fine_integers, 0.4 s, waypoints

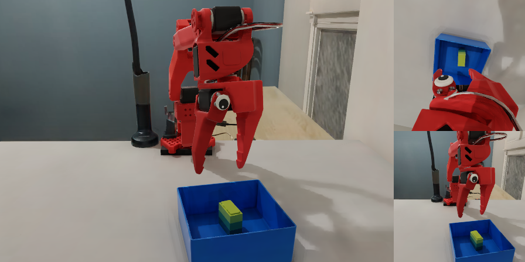R 257 62 92, 17 5 -98, -41 91 -2, 41. Camera 597 45 240, -95 -4 -31, -4 100 -1
25679,6241,9207,-6188,29014,251,4134

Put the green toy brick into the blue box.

25109,6316,9657,-6188,29014,251,4198
